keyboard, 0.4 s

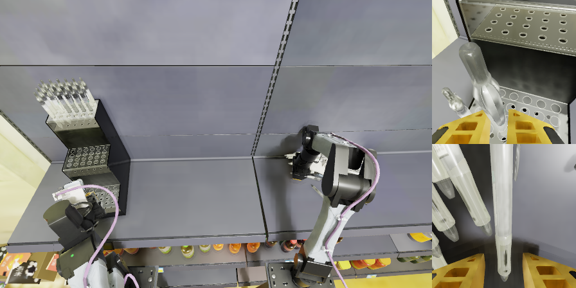R 366 791 474, 2 100 6, -22 6 -97, 25. L -396 648 289, -41 42 81, 89 1 45, 10. Camera 805, 2 78 62, 100 -3 0

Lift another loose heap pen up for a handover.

R> a1 s1 L> x10
